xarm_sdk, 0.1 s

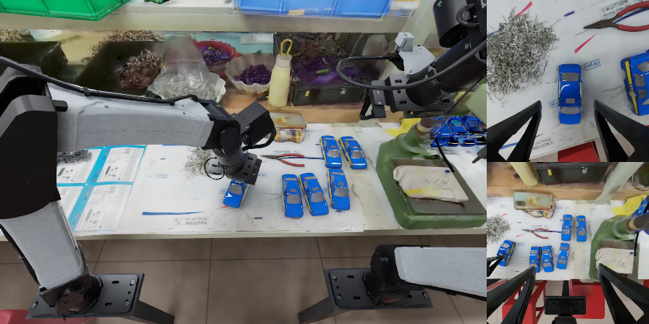R 269 -314 264, 45 2 -89, 5 -100 0, 93. L 263 -5 70, 32 -10 -94, -32 -95 -1, 77. Camera -92 -7 552, 63 -3 -77, -2 -100 2
right.set_servo_cartesian([269.4, -314.0, 264.2, -180.0, -27.0, 2.7])
right.set_gripper_position(805)
left.set_servo_cartesian([263.4, -5.3, 69.8, -179.6, -19.7, -18.9])
left.set_gripper_position(663)

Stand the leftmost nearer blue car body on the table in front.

right.set_servo_cartesian([269.4, -314.3, 264.2, -180.0, -27.0, 2.7])
right.set_gripper_position(797)
left.set_servo_cartesian([261.8, -8.9, 54.6, -179.9, -19.9, -18.9])
left.set_gripper_position(669)
